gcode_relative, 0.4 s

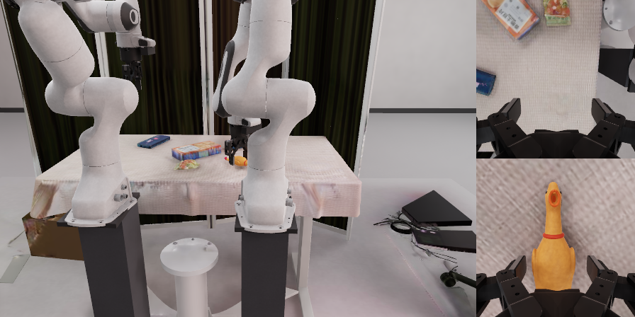R 353 -147 26, 0 1 -100, -78 63 1, 72. L 327 245 307, 1 1 -100, -100 0 -1, 85. Camera -959 -228 510, 94 6 -34, 6 -100 0

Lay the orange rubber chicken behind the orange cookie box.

T1 G91 G1 X0.6 Y0.2 Z0.4 A-0.2 B0.0 C0.0 S12.6
